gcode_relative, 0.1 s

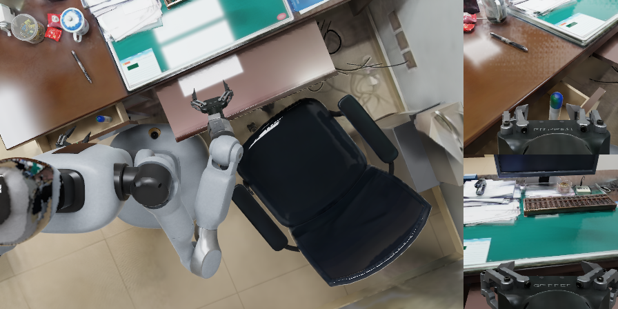R 300 -342 176, 78 22 -58, 27 -96 0, 102. L 141 170 28, 71 -31 -64, -39 -92 1, 61. Camera 132 -467 1597, -6 3 -100, -1 -100 -3

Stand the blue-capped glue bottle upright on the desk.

T2 G91 G1 X-1.4 Y-1.4 Z-1.8 A0.4 B-0.1 C-0.3 S60.7
